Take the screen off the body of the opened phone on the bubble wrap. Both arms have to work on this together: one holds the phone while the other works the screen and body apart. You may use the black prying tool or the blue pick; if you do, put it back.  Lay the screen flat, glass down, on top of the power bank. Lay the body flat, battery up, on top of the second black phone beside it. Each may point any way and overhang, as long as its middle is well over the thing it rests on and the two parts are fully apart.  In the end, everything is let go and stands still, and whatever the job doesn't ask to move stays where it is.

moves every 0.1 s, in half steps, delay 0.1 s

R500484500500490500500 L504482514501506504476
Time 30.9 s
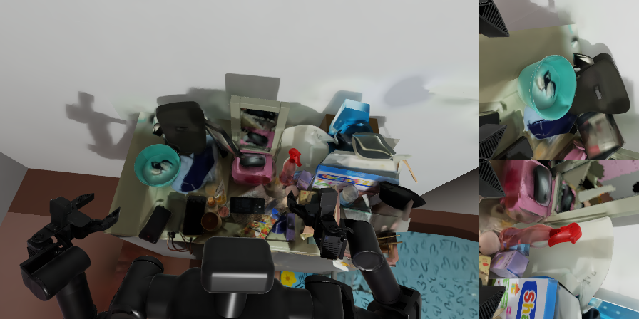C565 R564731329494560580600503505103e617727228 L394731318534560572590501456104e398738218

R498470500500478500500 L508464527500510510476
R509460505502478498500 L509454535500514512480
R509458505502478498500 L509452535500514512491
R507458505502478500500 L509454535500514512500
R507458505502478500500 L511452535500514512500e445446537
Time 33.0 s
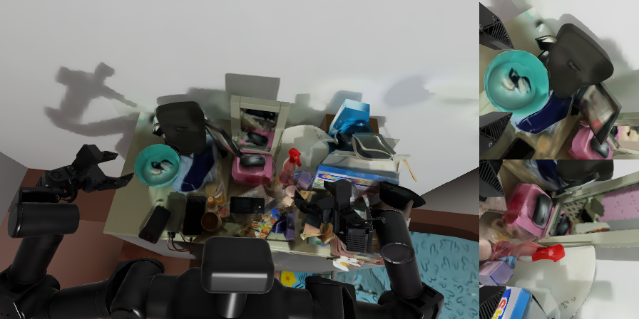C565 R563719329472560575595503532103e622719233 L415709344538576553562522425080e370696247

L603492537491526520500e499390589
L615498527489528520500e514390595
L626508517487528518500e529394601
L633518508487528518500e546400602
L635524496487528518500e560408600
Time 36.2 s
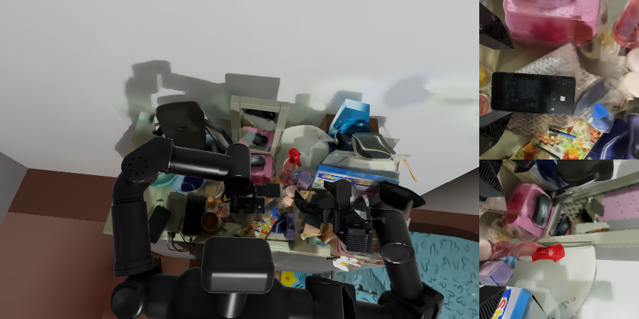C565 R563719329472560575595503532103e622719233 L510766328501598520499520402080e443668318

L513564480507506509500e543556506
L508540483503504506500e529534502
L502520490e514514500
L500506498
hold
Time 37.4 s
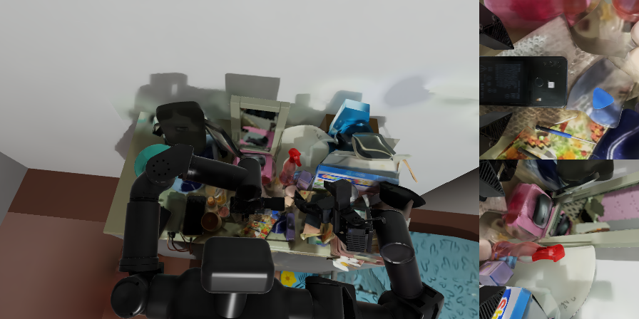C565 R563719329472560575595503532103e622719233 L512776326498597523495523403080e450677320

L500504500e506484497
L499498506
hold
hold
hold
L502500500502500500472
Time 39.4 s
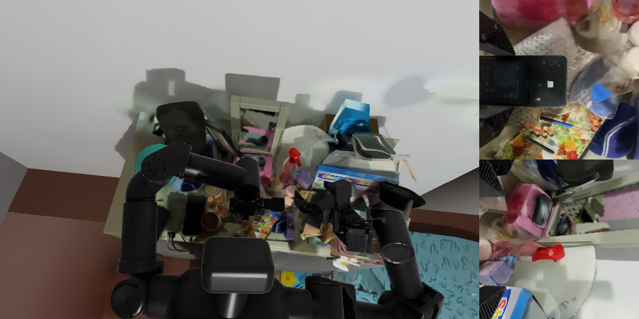C565 R563719329472560575595503532103e622719233 L512766322502598520499521402066e444669318

L497390490494486473490
L489394492494484471490
L480398489492482471490e394462467
L470410490491482469490e385476463
L465416493493482469490
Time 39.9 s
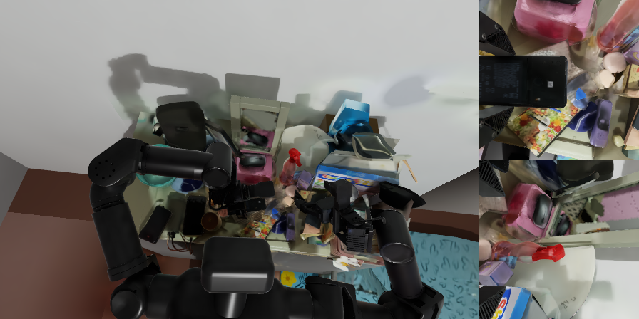C565 R563719329472560575595503532103e622719233 L508740318524596514516510402066e421660312

L460422490491482469490
L462422490489482469490
L477452495493488481490
L494484503501496494490
hold
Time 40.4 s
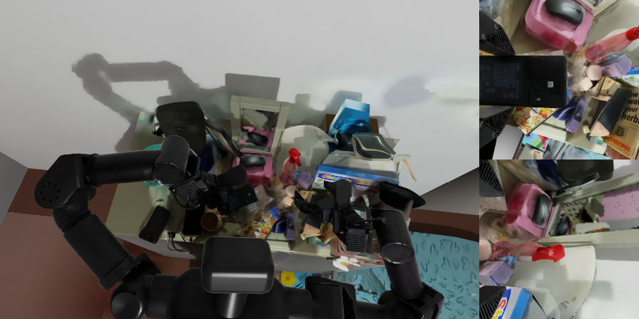C565 R563719329472560575595503532103e622719233 L501727316540591512528500404066e401661303

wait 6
R498500500e500500500
R490500503500496500500e503496504
R477498510500492502500e505492505
R466496513503490506500e507486507
R458496514503486506500e509482507
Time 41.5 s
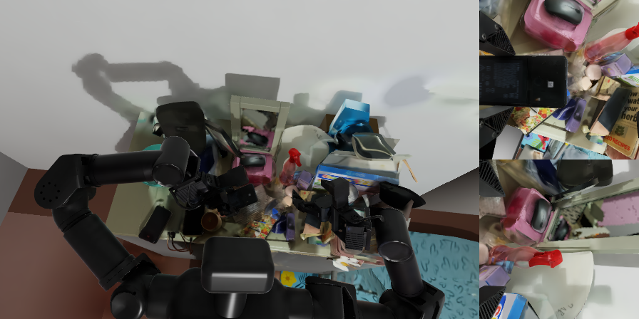C565 R559719331467558575593505537103e623717234 L502727316540591512528500404066e401661303

R449498514503482506500e512476512
R444496515503480506500e512472514
R439496511503476504500e513468516
R439494509505474503500e514466514
R440494503507472503500e512466510
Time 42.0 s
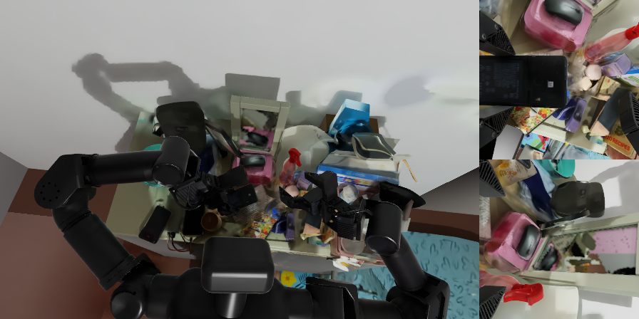C565 R544717334450554568583508555103e626710237 L502727316540591512528500404066e401661303

R439498495507468503500e511464506
R439500487506466501500e511462506
R446504480506466497500e511462506
R451508473505464495500e509462505
R458510466505464495500e509464503
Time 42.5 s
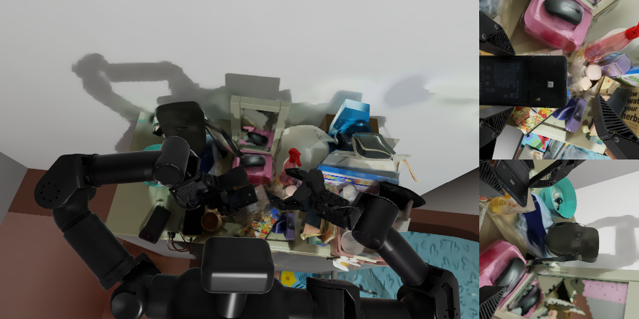C565 R529717331430550552562504579103e628701239 L502727316540591512528500404066e401661303

R466514461503466493500e506466499
R473518457501468494500e506468499
R482518458501470492500e504472497
R488520459501474492500e504476497
R493516467501478494500e503482495
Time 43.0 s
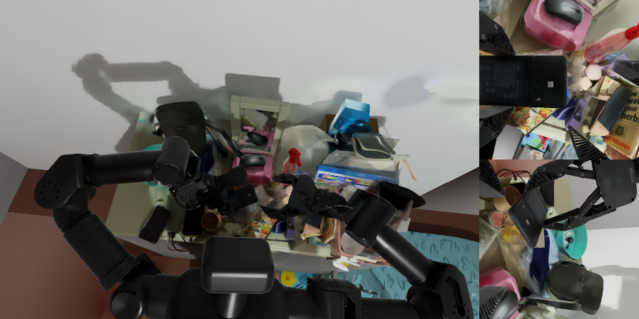C565 R523720320421553531536499593103e630693239 L502727316540591512528500404066e401661303

R496516474499484496500e502486498
R498510484499492496500e502492498
R499506494e500496500
R500500498
hold
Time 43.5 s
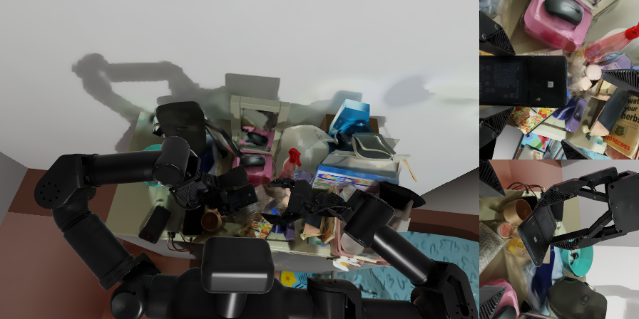C565 R523722316421555525529498596103e630691239 L502727316540591512528500404066e401661303

hold
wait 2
R496496503499498504500e500506502
R492488511500492512500e496528513
R483482523501482518500e488558530
R471484523501474522500e479576552
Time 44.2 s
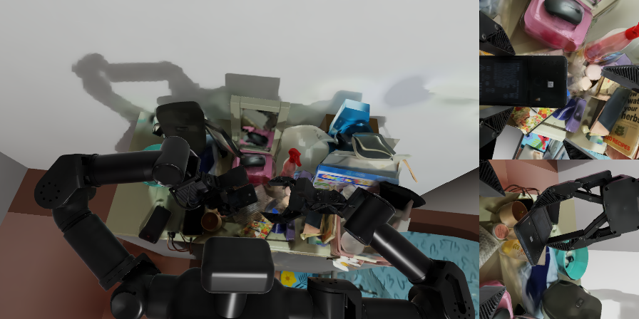C565 R521721318415550519522500598103e628696243 L502727316540591512528500404066e401661303

R456488519501464522500e468580572
R444502506500456516500e457574587
R437514495501452508500e450558597
R439522487500454502500e449540591
R451524485500462498500e455522576
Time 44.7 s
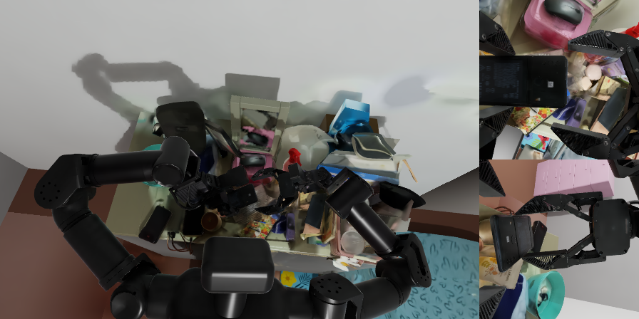C565 R509723318410540484483501599103e620711260 L502727316540591512528500404066e401661303

R468518491501476496500e471510547
R486506498502490498500e487502520
hold
hold
hold
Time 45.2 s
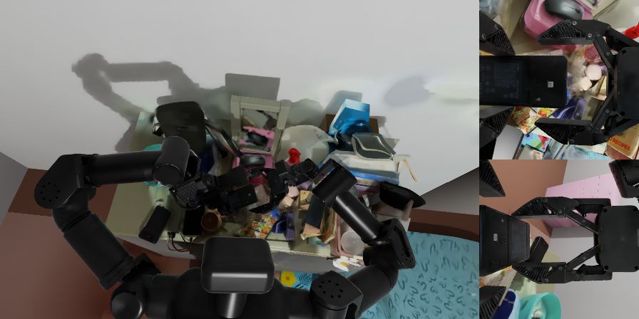C565 R505725317413542475473501596103e615714269 L502727316540591512528500404066e401661303

hold
R500500498500500500460
R500500500500500500460
R500500500500500500460
R500500500500500500469
R500500500500500500484
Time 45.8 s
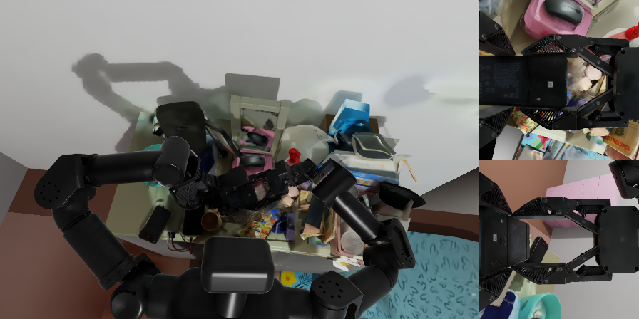C565 R505725317413542475472501596068e615714269 L502727316540591512528500404066e401661303

R500500500500500500484
R500500500500500500484
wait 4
L498498500
L498496500
L498494498
L496494499
L496494501
L496492501
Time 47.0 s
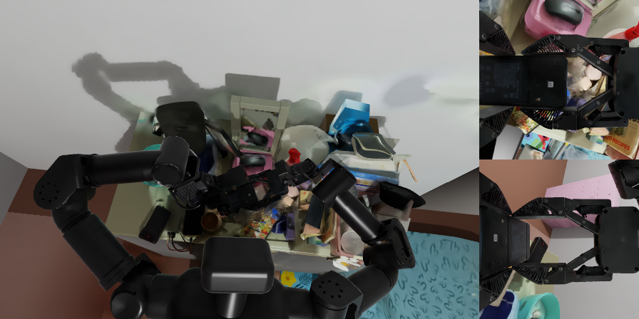C565 R504724316413542475472500596068e615714269 L501726316540591512528500404066e400660303

L496492501
L496492501
L496492501
L496492501
L496492501
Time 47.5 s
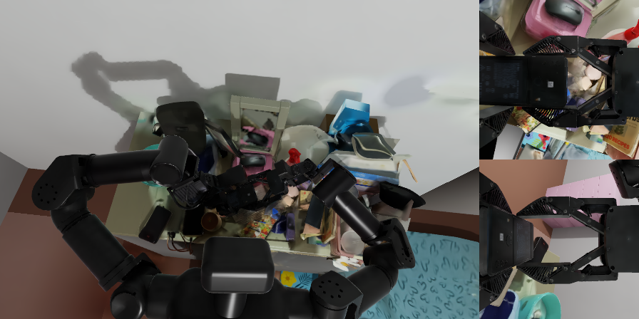C565 R505725317413542475472501596068e615714269 L501725315540591512528500404066e400660302

L498494500
L498496500
L498496502
L496494503
L496494501
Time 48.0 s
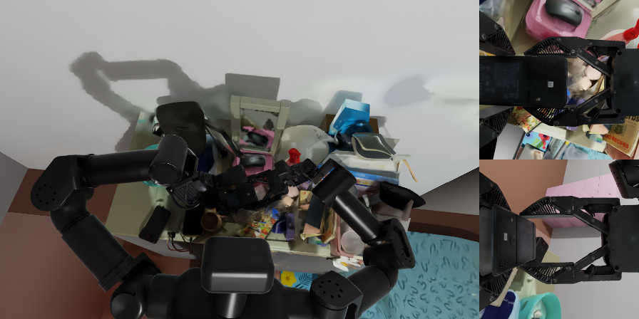C565 R505725317413542475472501596068e615714269 L500724315540591512528500404066e400659302

L496494501
L496494501
L496492501
L496492501
L498494502
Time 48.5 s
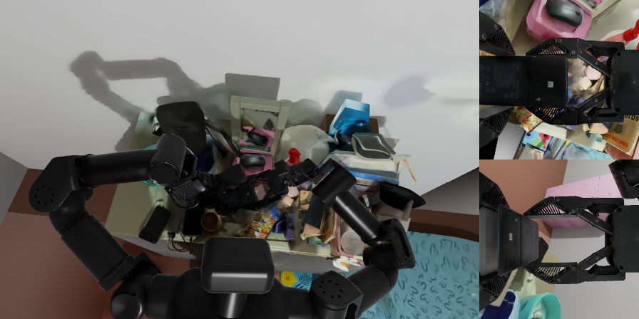C565 R505725317413542475472501596068e615714269 L500722315540591512528500404066e399659301

L498496502
hold
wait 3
L494500501498496498490e491508497
L477504506493488495490e472530490
L453516511487478492490e448558477
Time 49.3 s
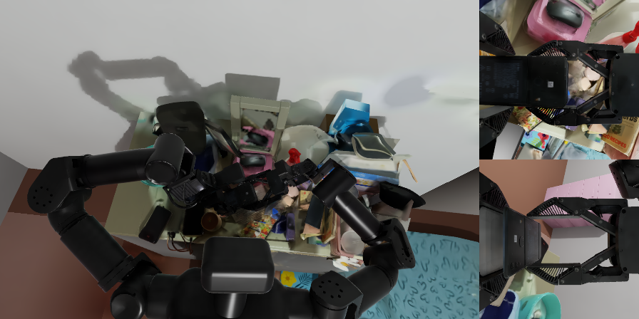C565 R505725317413542475472501596068e615714269 L498722316541590512531498405066e395662299

L427528513478466489490e429578460
L401540513474458490490e418588438
L376552507473452496490e414586414
L359562493472450502490e421572395
L351566480473450508490e432552383
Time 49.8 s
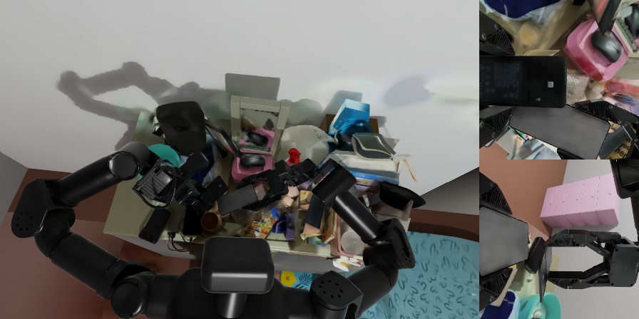C565 R505725317413542475472501596068e615714269 L472731319542590510563479425066e379678283

L354562469475454512490e446528383
L369552461478462513490e462510394
L397536461484470515490e475498417
L437522473489482510490e486496449
L476510487496494503490e495496479
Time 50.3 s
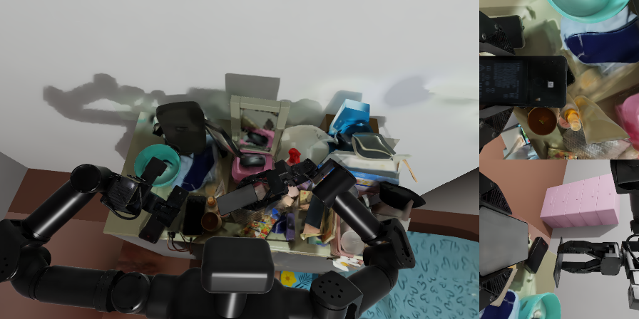C565 R505725317413542475472501596068e615714269 L443741311530595507584477451066e369683262

L493506495
L499504496
L499502496
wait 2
L504506499498498500490e501502506
L511514506496494501490e502504512
